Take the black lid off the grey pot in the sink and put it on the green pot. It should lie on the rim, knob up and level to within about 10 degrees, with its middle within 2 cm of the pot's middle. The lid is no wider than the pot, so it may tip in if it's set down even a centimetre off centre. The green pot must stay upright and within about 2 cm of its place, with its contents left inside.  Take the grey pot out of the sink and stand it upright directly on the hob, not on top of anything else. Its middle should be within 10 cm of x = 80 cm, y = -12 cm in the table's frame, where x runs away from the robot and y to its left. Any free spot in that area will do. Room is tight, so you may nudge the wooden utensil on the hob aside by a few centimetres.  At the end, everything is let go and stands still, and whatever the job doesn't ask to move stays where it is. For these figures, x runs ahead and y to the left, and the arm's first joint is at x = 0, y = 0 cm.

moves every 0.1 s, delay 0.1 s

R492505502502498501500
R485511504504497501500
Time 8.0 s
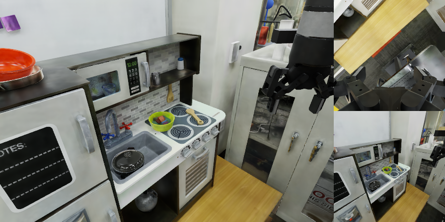C530 R570559344498600501600502502085

R467523508508493503500
R452535512512490504500
R436547515516487506500
R424555518519484507500
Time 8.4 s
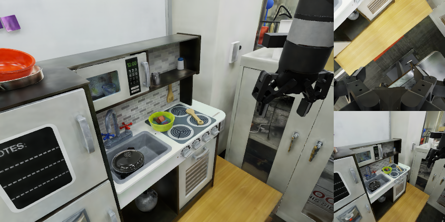C530 R564563346496600507600504507085

R417560519521483508500
R412562520522482508500
R410563521523481508500
R409563522523481508500
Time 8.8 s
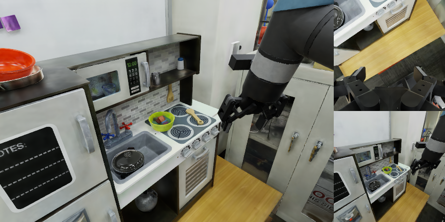C530 R544576352487596523597508522085

R409562523523481508500
R409561525523481508500
R409560527523481508500
R409559528523481508500
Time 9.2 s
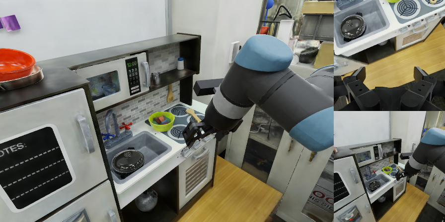C530 R522590359475589539592509538085

R409557530523480508500
R408556532523480508500
R412552533522481508500
R416549533521482508500
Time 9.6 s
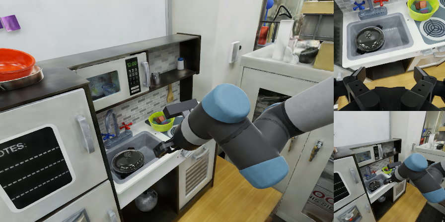C530 R500603366462578550584506554085

R430540528518485506500
R443533523515488505500
R462523515510492503500
R477515508506495502500
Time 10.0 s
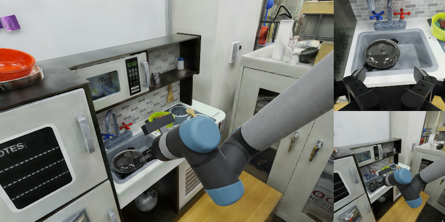C530 R482613374451567556576502565085

R488509504503497501500
R494506501
R497504499
R498503499
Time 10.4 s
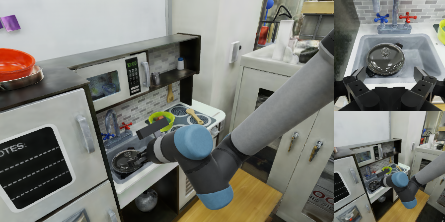C530 R478615376448564557574500567085

R499503498
R500502499
hold
hold
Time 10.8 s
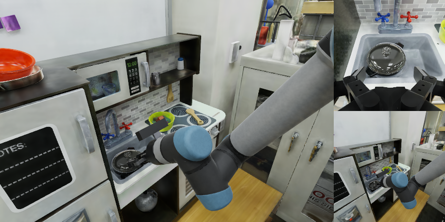C530 R477616375448564556574500568085

hold
hold
R493502506500500500462
R486504512500500500462
R471510524500500500462
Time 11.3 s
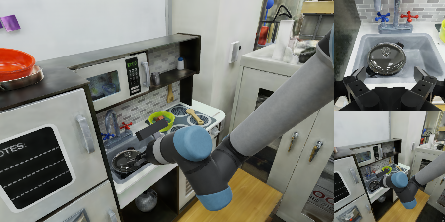C530 R477616376448564556573500568085

R458515535
R456520537500500500477
R458523536500501500491
R468522529
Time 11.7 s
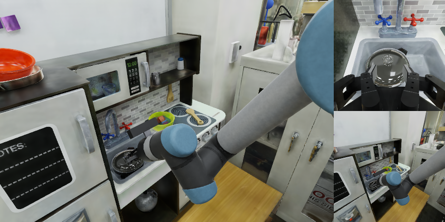C530 R469619382448564556573500568047

R476519522
R485514514
R491509509
R495505505
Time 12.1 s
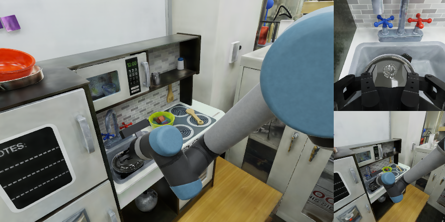C530 R462624388448564557574500568046

R498502503
R499501502500500500460
R500501501500500500460
R500501501500500500460
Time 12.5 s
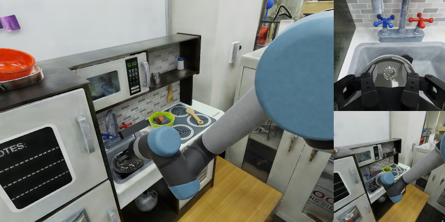C530 R461625389448564557574500568046

hold
R500501501500500500469
R500500500500500500474
R500500500500500500474
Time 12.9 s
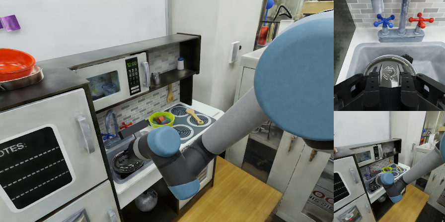C530 R461625389448564557574500568026

R502491500500500500474
R503482501
R512463506
R520446513
R537441528
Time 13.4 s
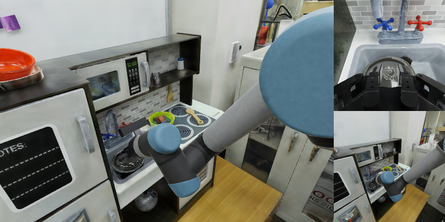C530 R462622389448564557574500568026

R550440541
R560451557
R565463568
R564475575
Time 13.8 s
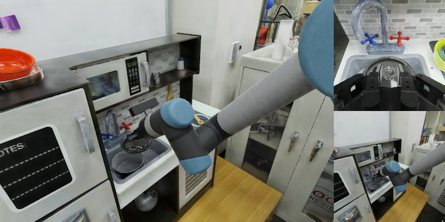C530 R470610396448564556574500568026

R562485578
R553491569
R544493558
R530494540
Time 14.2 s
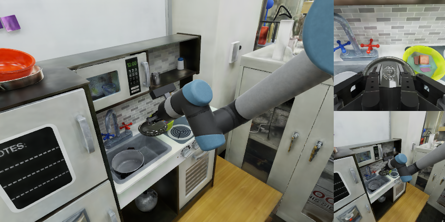C530 R486605416448564556574500568026

R519496525
R510497514
R505498507
R503499504
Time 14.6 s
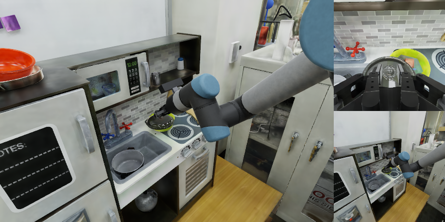C530 R492604424448564557574500568026

R502499502
hold
hold
hold
